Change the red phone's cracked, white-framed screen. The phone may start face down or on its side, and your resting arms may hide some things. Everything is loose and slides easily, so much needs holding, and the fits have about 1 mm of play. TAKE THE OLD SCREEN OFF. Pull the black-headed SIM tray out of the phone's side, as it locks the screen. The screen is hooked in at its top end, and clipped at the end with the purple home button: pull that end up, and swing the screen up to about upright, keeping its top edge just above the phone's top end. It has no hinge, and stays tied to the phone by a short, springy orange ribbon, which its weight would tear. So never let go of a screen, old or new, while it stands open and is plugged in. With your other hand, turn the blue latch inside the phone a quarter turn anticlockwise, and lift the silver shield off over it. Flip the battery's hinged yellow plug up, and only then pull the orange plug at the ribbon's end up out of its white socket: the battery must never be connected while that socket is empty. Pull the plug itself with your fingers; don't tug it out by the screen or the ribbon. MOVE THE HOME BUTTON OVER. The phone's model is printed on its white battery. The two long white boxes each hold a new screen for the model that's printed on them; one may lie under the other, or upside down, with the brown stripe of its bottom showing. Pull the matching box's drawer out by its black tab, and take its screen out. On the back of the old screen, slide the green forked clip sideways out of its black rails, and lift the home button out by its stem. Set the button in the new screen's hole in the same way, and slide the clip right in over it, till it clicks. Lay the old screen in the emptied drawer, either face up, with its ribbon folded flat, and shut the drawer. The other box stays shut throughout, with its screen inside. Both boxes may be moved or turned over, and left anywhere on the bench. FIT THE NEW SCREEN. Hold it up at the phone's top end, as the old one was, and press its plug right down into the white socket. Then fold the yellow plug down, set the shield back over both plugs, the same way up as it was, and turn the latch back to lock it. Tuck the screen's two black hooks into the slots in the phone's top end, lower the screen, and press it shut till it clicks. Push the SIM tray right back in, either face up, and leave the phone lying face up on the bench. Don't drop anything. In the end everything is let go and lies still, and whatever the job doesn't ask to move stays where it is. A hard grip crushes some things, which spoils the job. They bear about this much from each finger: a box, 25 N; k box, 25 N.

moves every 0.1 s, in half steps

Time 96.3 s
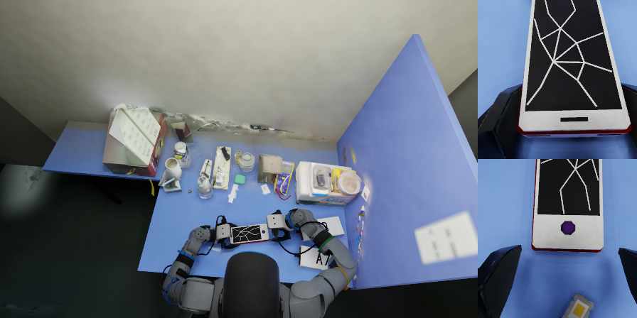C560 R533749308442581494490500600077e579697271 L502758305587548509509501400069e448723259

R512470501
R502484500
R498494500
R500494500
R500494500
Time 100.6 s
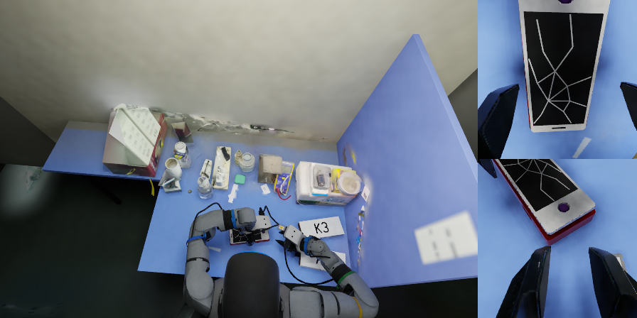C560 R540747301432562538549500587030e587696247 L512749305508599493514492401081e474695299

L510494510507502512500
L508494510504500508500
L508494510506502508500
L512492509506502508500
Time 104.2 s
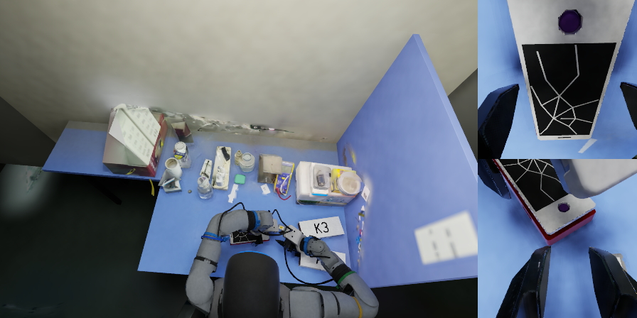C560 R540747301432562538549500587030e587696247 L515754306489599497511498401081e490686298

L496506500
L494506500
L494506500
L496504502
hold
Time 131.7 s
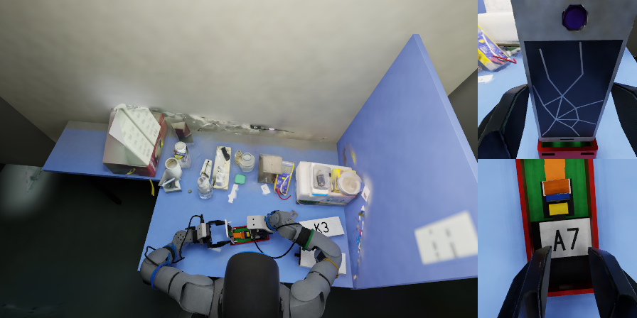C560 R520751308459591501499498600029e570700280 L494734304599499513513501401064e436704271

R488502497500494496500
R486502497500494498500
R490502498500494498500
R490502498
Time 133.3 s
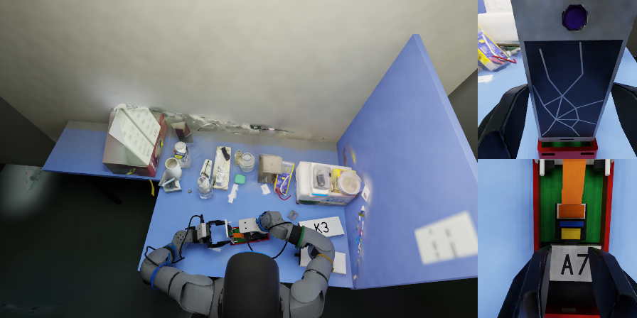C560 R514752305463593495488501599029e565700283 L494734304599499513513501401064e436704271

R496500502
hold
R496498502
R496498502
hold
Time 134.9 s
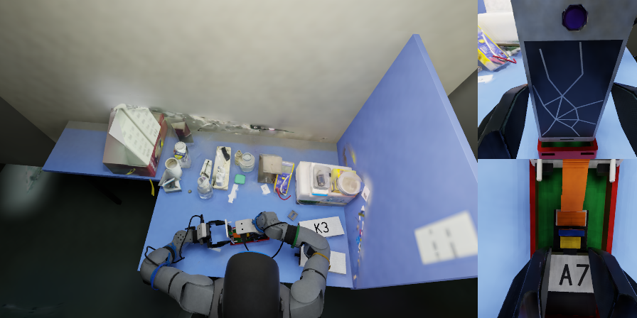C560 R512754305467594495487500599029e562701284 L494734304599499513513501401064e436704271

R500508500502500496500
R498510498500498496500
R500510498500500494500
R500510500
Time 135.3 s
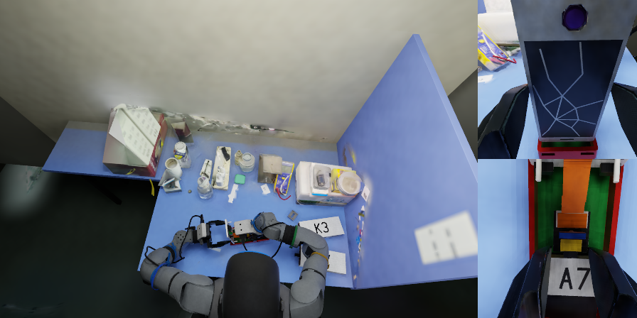C560 R512755305469595495487500599029e561701285 L494734304599499513513501401064e436704271

R500510500
R500510500502500496500
R498510500
R498510498500500496500
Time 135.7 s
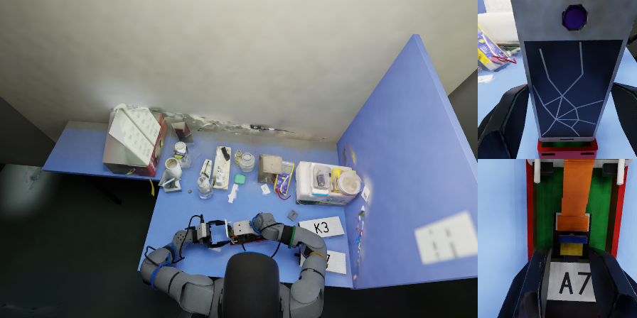C560 R511757305471596496487500599029e559702285 L494734304599499513513501401064e436704271

R500506500
hold
hold
hold
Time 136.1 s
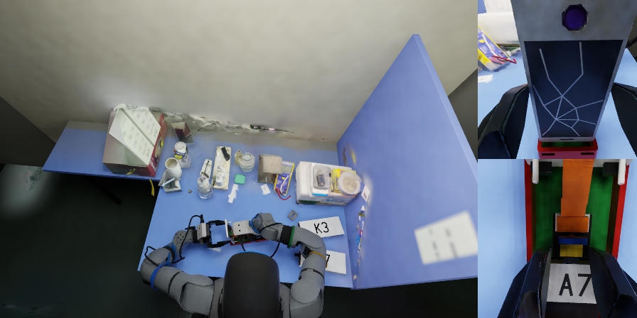C560 R511757305471596496487500599029e559702285 L494734304599499513513501401064e436704271

R502502500500500498485
R502502500500500498485
R500500500500500500491
hold
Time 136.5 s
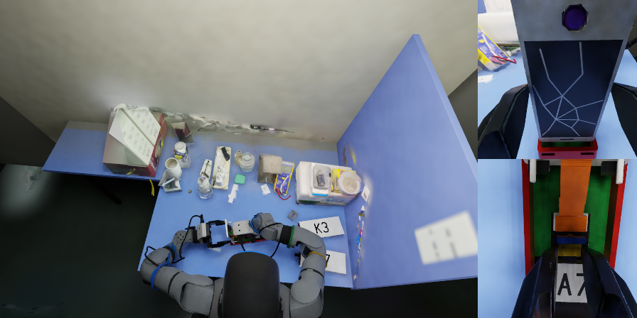C560 R511757306472596497487500599018e559702285 L494734304599499513513501401064e436704271

hold
hold
R500500500500500500506
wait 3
R500500500499500512500
R500498500497500524500
R500496498496500532500
R500496500494500534500
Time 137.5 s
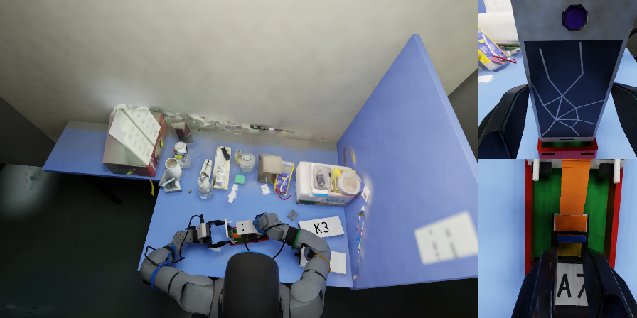C560 R511757306460591495486499599018e563703282 L494734304599499513513501401064e436704271

R500496500494500534500
R500496500494500536500
R500496500494502536500
R500496500494502536500
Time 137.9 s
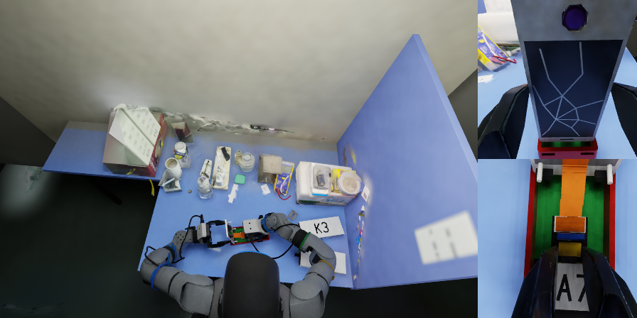C560 R511757305442581492486499599018e567706277 L494734304599499513513501401064e436704271

R500496500494502536500
R500496500494502536500
R500496500494500536500
R500496500492500536500
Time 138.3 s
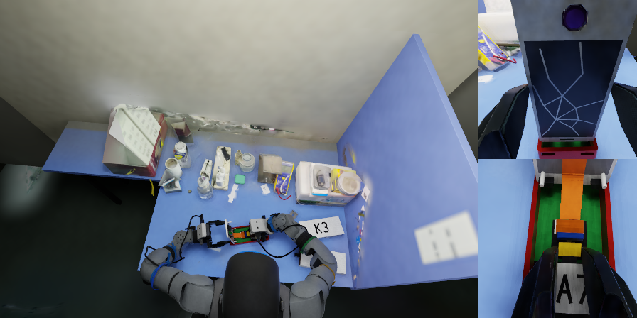C560 R511756305427567490485499599018e568708274 L494734304599499513513501401064e436704271

R502494500494502536500
R502494500494502534500
R504494500494502534500
R504494502494502534500
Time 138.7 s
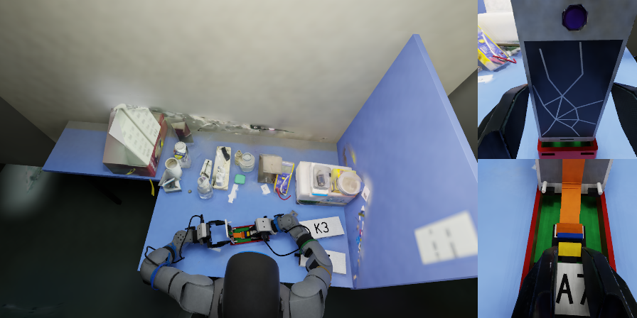C560 R512756306415552488485500599018e566711273 L494734304599499513513501401064e436704271

R504494502495504524500
R502494502499504512500
R502496500
R502496500
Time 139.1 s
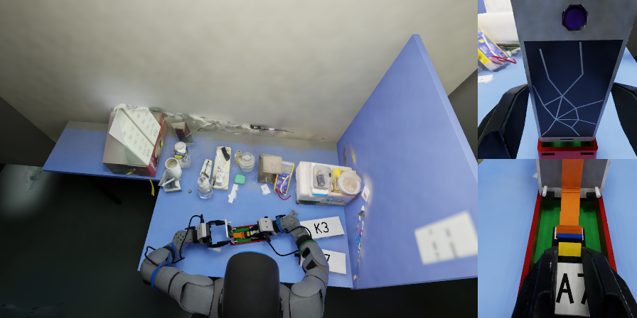C560 R512755305412546488486500599018e564713273 L494734304599499513513501401064e436704271

R500496502
R500496500
R500496502
R500496502
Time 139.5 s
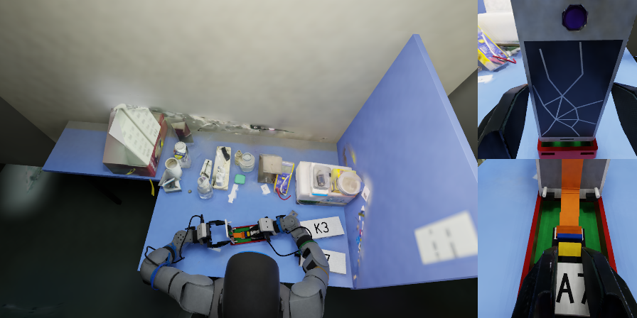C560 R512755305412545488487500599018e564713273 L494734304599499513513501401064e436704271

R500498502500500502514
hold
R500500500500500500495
R496500498500500500488
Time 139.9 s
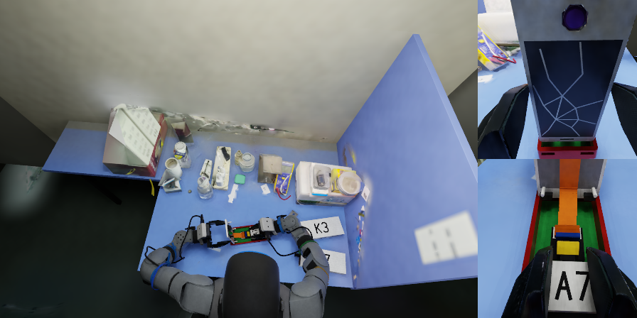C560 R512755306411545489487500599022e564713273 L494734304599499513513501401064e436704271

R496500498500498500492
hold
hold
hold
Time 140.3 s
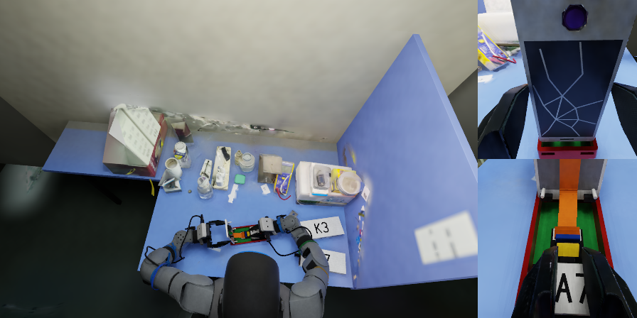C560 R512755306411545489487500599018e564713273 L494734304599499513513501401064e436704271

R500500500500500500516
R500500500500500500516
R500500500500500500509
hold
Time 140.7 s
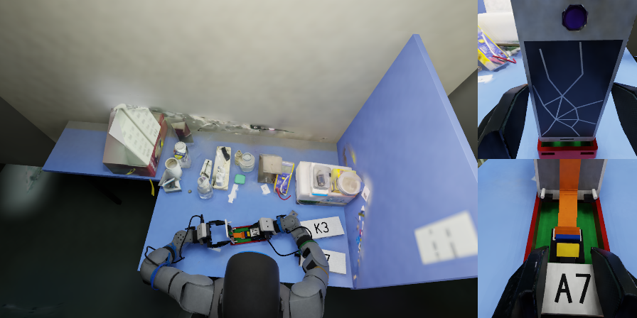C560 R512755306411544489487500599033e564713273 L494734304599499513513501401064e436704271

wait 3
R496492498500500494500
R492484498501500488500
R490488496501500486500
R490496494501500486500
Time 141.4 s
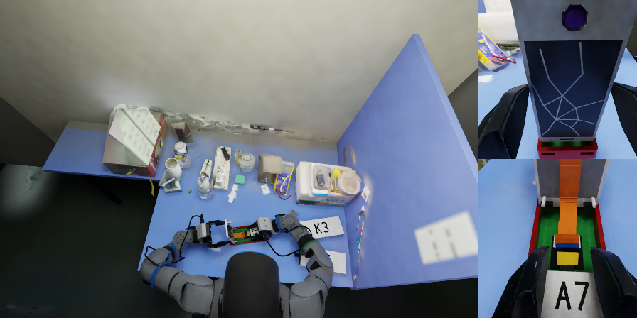C560 R511753305413549489487500599033e567711272 L494734304599499513513501401064e436704271

R492500496501500488500
R494500498501500486500
R494502498501500486500
R496502498501500488500
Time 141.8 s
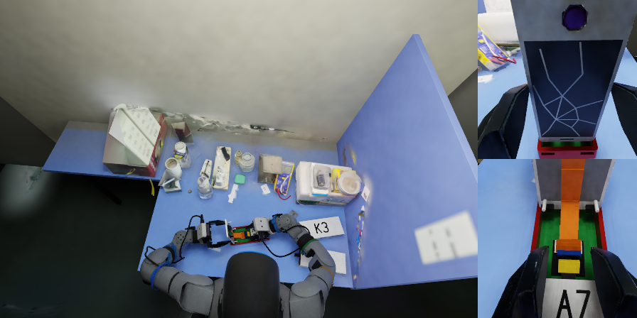C560 R509752305417555489487500599033e568710273 L494734304599499513513501401064e436704271

R498502500502500492500
hold
hold
hold
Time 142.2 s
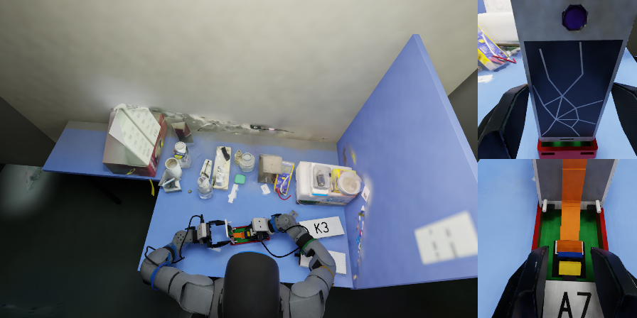C560 R509753305419557489487500599033e568710273 L494734304599499513513501401064e436704271

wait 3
R500504500500500498500
R498508500500500496500
R496512500500502494500
R494512498
R494510498502500496500
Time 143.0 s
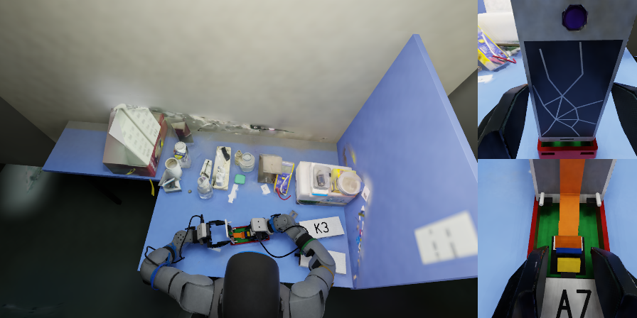C560 R509754305420560490488500599033e568710273 L494734304599499513513501401064e436704271

R492508498
R494510498500500496500
R494508498
R494508498
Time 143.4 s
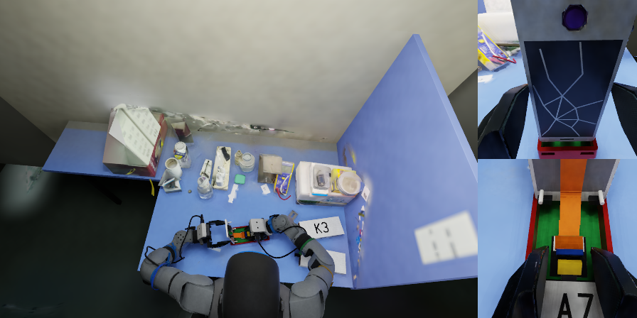C560 R508756305422561490487500599033e567710273 L494734304599499513513501401064e436704271

R492506498
R492506498
R492506498
R492506498
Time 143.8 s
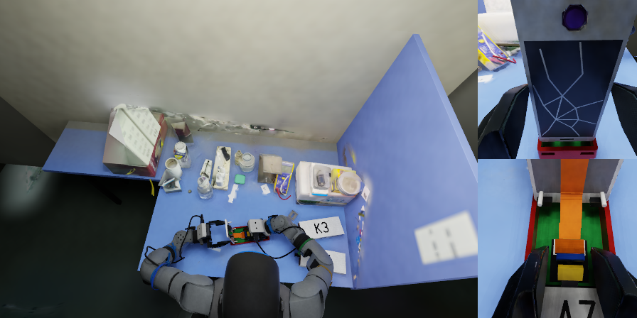C560 R507756305422561490487500599033e566710274 L494734304599499513513501401064e436704271

R492506498
R492506498
R494504498
R496504500
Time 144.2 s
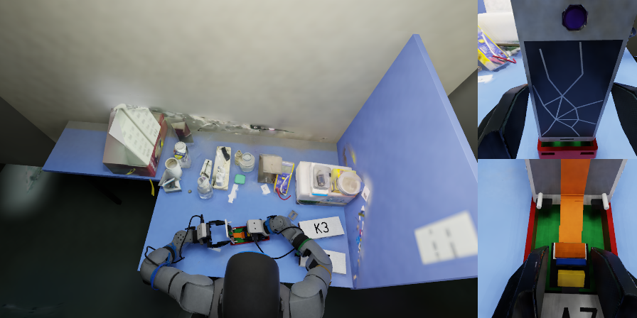C560 R506757305422562490488500599033e565711274 L494734304599499513513501401064e436704271

hold
hold
hold
R496500498
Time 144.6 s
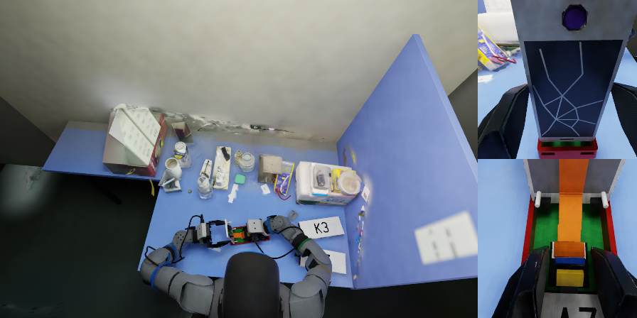C560 R506758305422561490488500599033e565711274 L494734304599499513513501401064e436704271

hold
R498500498502500500484
R500500500502500500484
R500498500500500500490
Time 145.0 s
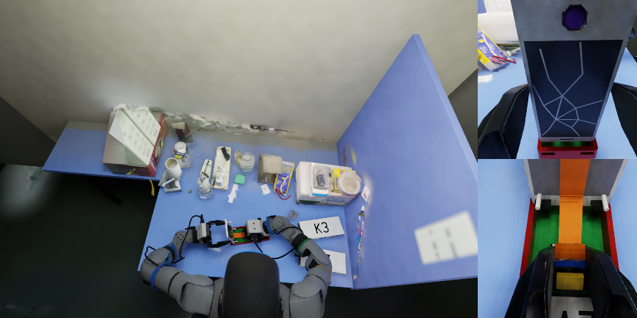C560 R505757305422562490487499599023e565711274 L494734304599499513513501401064e436704271

R502500498498500500494
R502500500500500500494
R502500502500500498494
R502500500500500498504
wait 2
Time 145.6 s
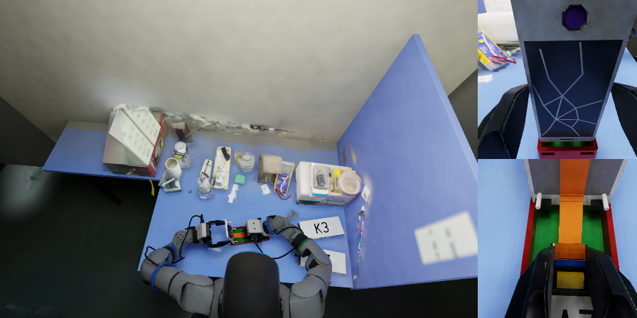C560 R506757305422562490487500599023e565711274 L494734304599499513513501401064e436704271

hold
R500494500
R500490500
R500480500500500496500
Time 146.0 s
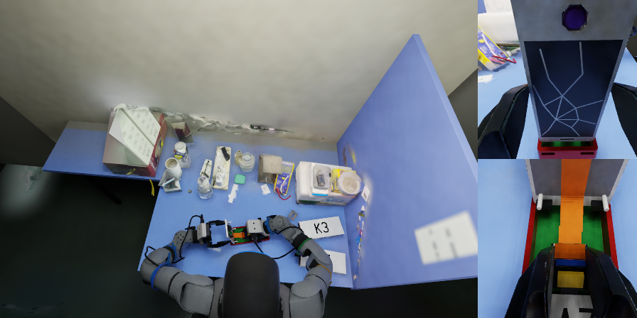C560 R506757305423563490487499599023e566710274 L494734304599499513513501401064e436704271

R500474500502502494500
R498470500503502480500
R498472500502502468500
R498484498501502474500
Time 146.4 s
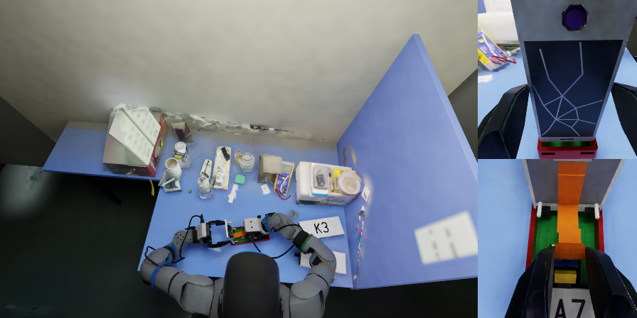C560 R506752305432572492487499599023e568707276 L494734304599499513513501401064e436704271

R498496494499502488500
hold
hold
R500500500500500500515
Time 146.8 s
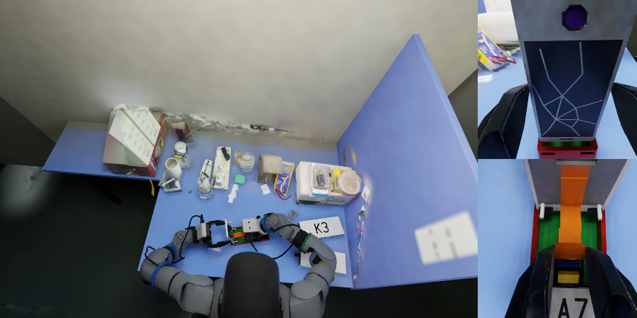C560 R506752305434575492487499599025e568706277 L494734304599499513513501401064e436704271

R500500500500500500515
R500500500500500500510
hold
hold
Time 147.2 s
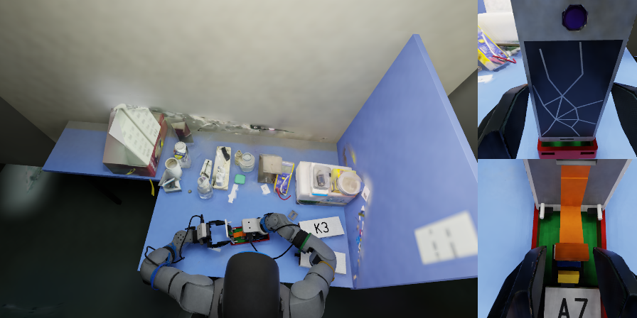C560 R506752305434575492487499599037e568705277 L494734304599499513513501401064e436704271

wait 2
R512488501
R524474503
R530462505
R528456503
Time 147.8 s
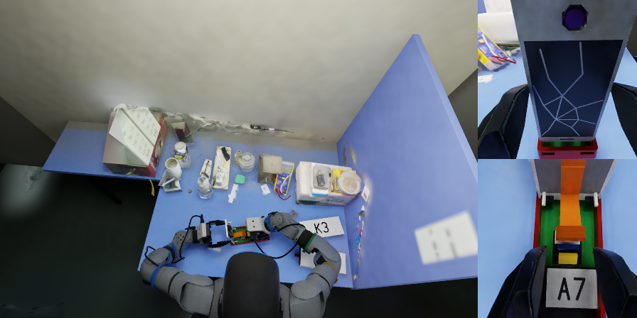C560 R511749305435576493488499599037e571703276 L494734304599499513513501401064e436704271

R514468503
R504480504
R496490504
R496492504
